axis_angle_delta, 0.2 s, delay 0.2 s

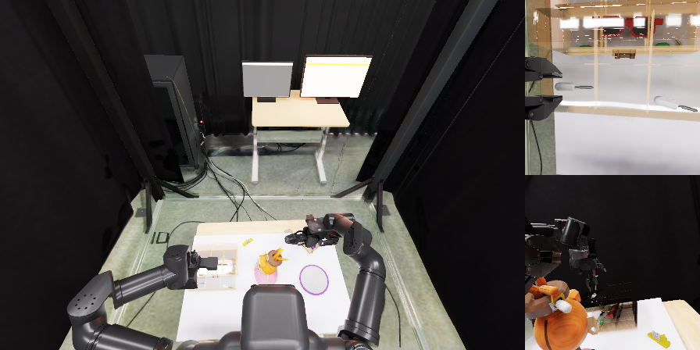R 458 -117 232, -12 99 -2, -21 -5 -98, 0. L 324 325 111, -8 0 -100, -100 -2 8, 21. Camera -42 38 1211, 68 -4 -73, -3 -100 2

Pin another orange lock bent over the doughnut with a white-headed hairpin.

right position: 0.0 0.0 0.0
left position: -0.2 0.0 -1.9; rotation: -0.04 -0.99 0.10 0.6; gripper: 2.1
